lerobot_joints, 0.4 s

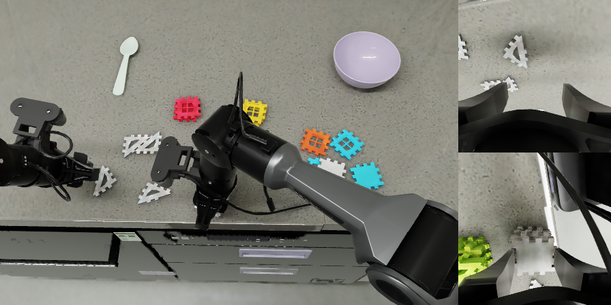R joints 52 115 -97 4 71 -25, 254 44 58, -4 14 -99, -97 23 7, 47. L joints 3 73 -49 -7 47 18, 288 299 90, 43 -13 -89, 20 98 -5, 62. Camera 4 -5 715, 45 4 -89, 2 -100 -3
{"right_j1.pos": 51.6, "right_j2.pos": 114.6, "right_j3.pos": -96.8, "right_j4.pos": 3.6, "right_j5.pos": 70.5, "right_j6.pos": -25.1, "right_grip.pos": 55, "left_j1.pos": 3.4, "left_j2.pos": 73.2, "left_j3.pos": -48.8, "left_j4.pos": -7.4, "left_j5.pos": 47.0, "left_j6.pos": 17.5, "left_grip.pos": 72}

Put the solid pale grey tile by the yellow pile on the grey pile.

{"right_j1.pos": 51.6, "right_j2.pos": 115.7, "right_j3.pos": -96.6, "right_j4.pos": 3.2, "right_j5.pos": 69.6, "right_j6.pos": -25.1, "right_grip.pos": 2, "left_j1.pos": 3.4, "left_j2.pos": 73.2, "left_j3.pos": -48.8, "left_j4.pos": -7.4, "left_j5.pos": 47.0, "left_j6.pos": 17.5, "left_grip.pos": 73}
